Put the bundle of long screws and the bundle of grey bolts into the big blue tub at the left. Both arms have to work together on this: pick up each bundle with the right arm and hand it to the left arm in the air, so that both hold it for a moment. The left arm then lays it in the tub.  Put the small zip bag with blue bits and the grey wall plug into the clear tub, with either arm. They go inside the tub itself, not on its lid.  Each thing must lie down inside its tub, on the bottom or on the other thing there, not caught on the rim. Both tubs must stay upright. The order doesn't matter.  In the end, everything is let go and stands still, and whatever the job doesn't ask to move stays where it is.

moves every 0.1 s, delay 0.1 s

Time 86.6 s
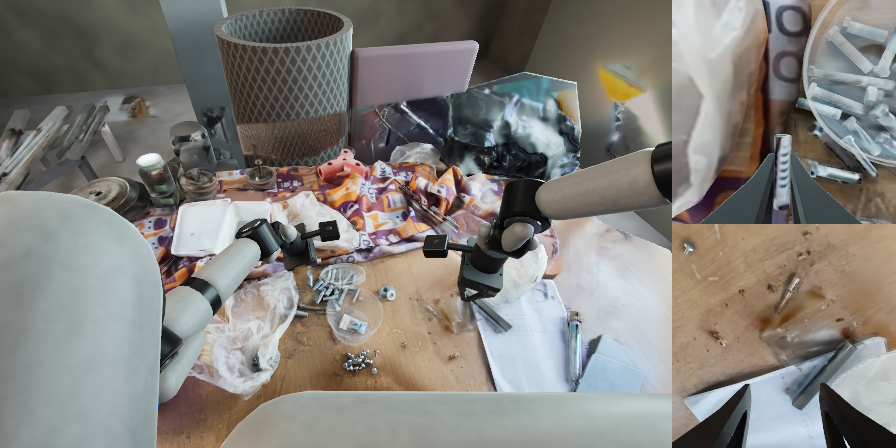C546 R563646343495600502535500594043e586527294 L483666379539589525521518404010e443588285

L498458495
L506465485498501503500
L511480475496501506500
L515487472495502506500
L515492472495501506500
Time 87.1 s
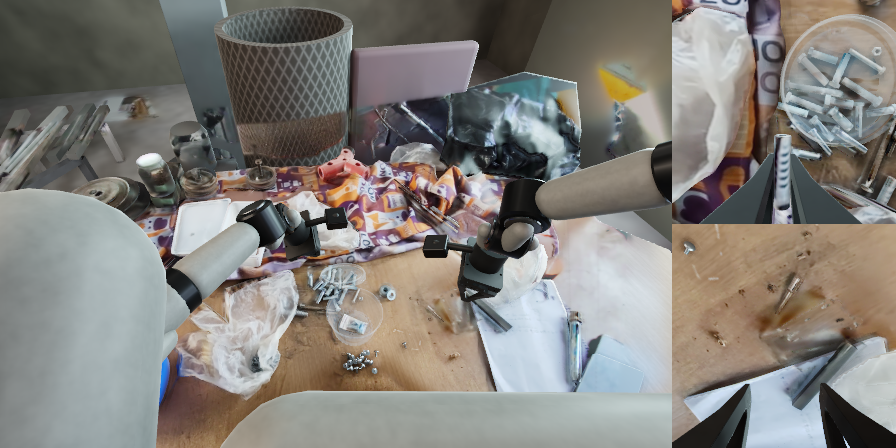C546 R562646343495600502535500594043e586527294 L488652371535591521519515403010e435584282

L514496472495501507500
L518496471496501507500
L510496484498501504500
L509497484497501504500
L511497479496500507500
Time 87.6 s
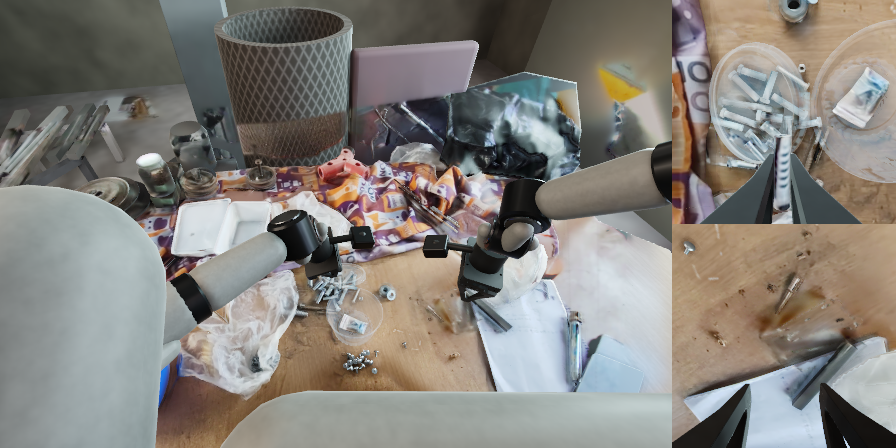C546 R562646343495600502535500594043e586527294 L495651357527595513516509402010e434583282

L520497469495502507500
L516495483498502503500
L514496487499501503500
L514501481497500506500
L522503473495502505500
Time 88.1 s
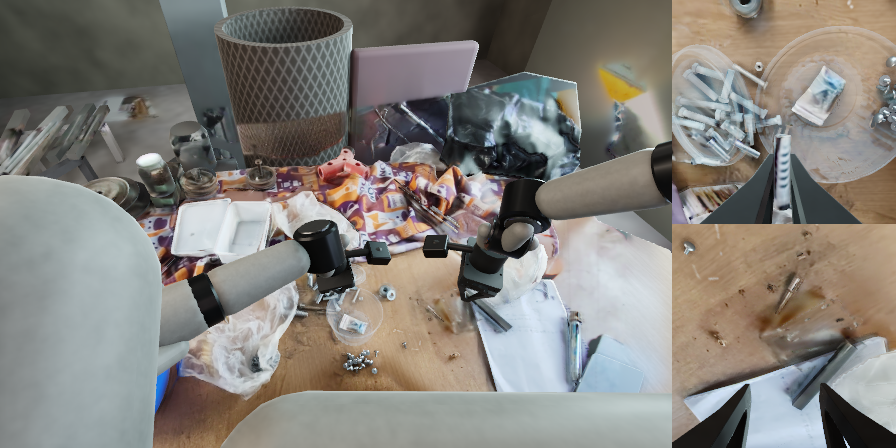C546 R562646343495600502535500594043e586527294 L501652346517598507515504401010e436582284

L517513485498501503500
L507525496
L501534500
L503536496e512513495
L502526502e510509498
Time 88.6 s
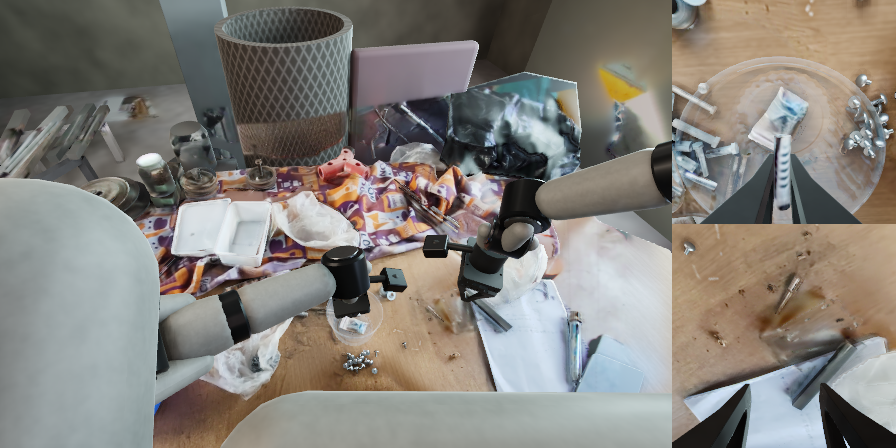C546 R562646343495600502535500594043e586527294 L506663339512599503514501401010e442586284

L503520502
L503509503500500500514
L502503501500500500511
L502499502500500500507
L502499503
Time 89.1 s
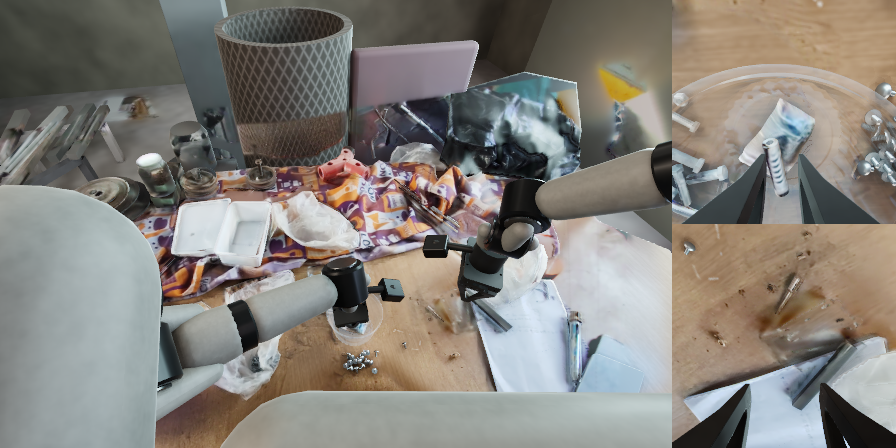C546 R562646343495600502535500594043e586527294 L506670339512599502514501401020e444588283

L501498503
L500499502
L500487501
L500475500
L500458502
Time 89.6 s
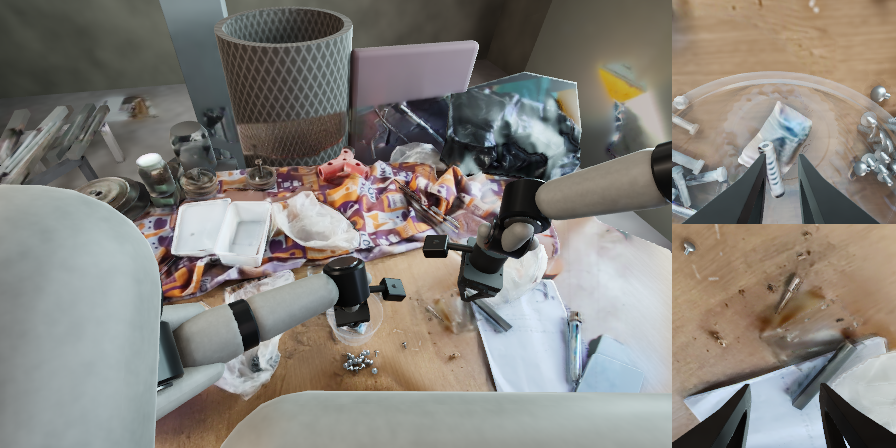C546 R562646343495600502535500594043e586527294 L507667339513599502514500401020e444587284

L497451502
L497447501
L496446502
L497467501
L497489501
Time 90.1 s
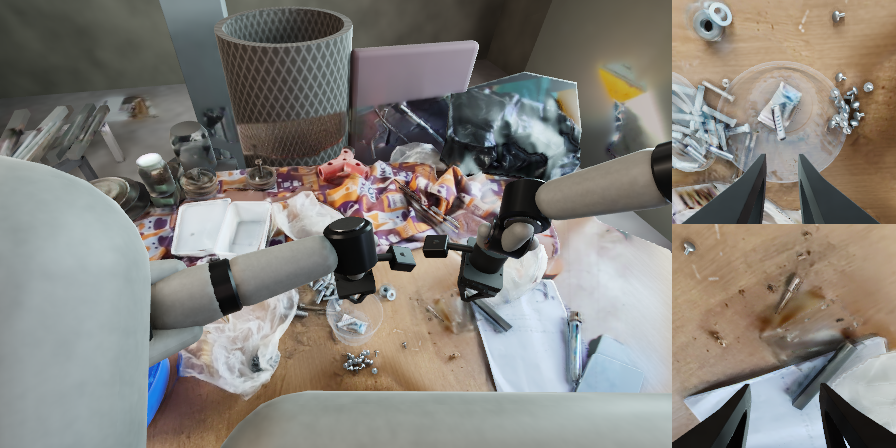C546 R562646343495600502535500594043e586527294 L508643340513599504513502401020e439577289

L497502497
L497504496
L497503497
L497503497
L498502497
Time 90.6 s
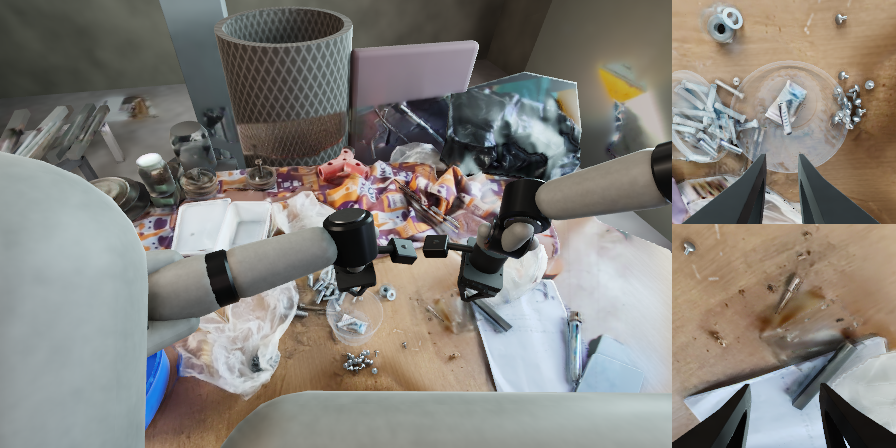C546 R562646343495600502535500594043e586527294 L507641341513599504513503401020e438575290

L499501498
hold
hold
hold
hold
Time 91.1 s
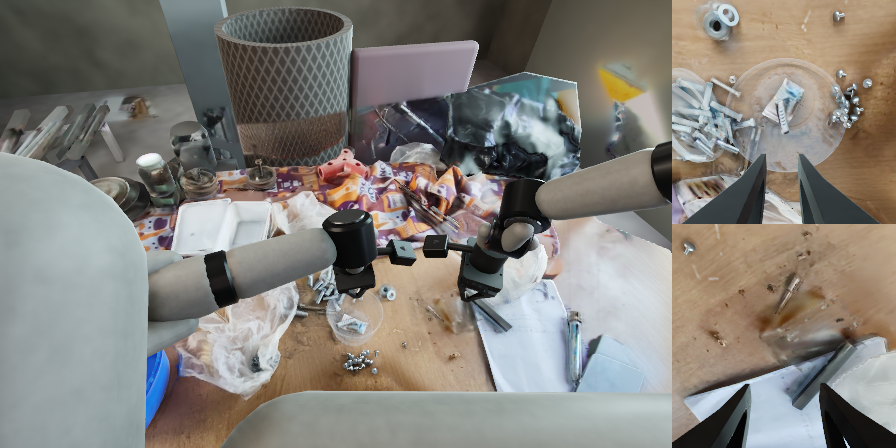C546 R562646343495600502535500594043e586527294 L507642340513599503513502401020e438575290

hold
hold
hold
hold
hold
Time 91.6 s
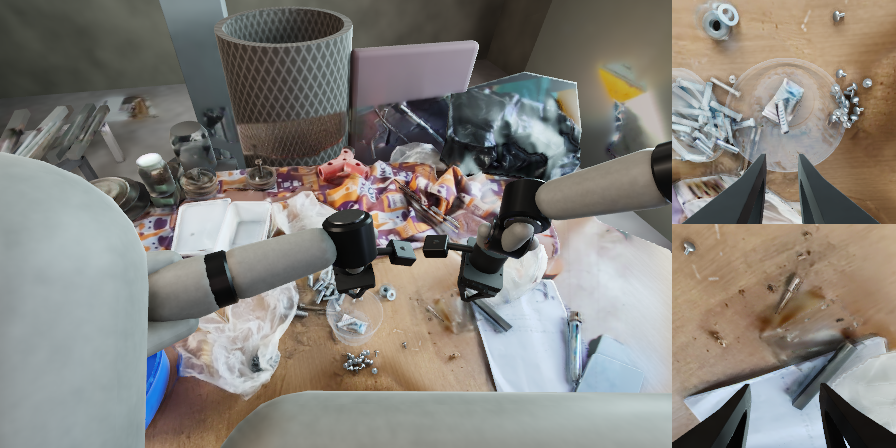C546 R562646343495600502535500594043e586527294 L507642340513599503513502401020e438575290

hold
hold
hold
hold
hold
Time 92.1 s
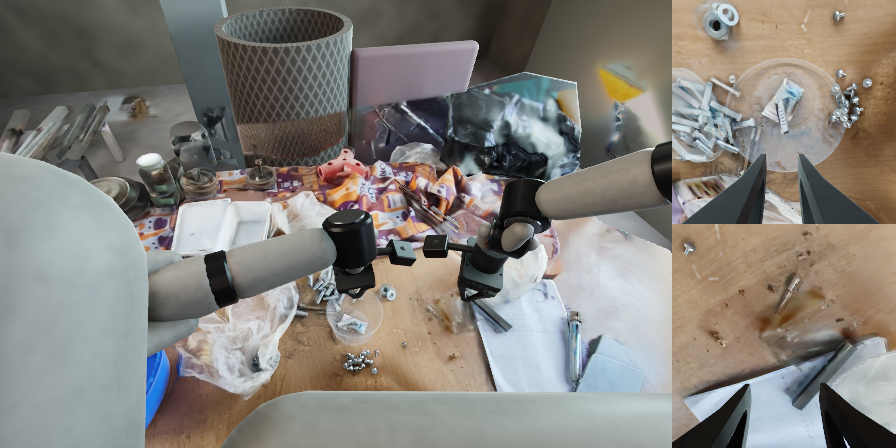C546 R562646343495600502535500594043e586527294 L507642340513599503513502401020e438575290

done
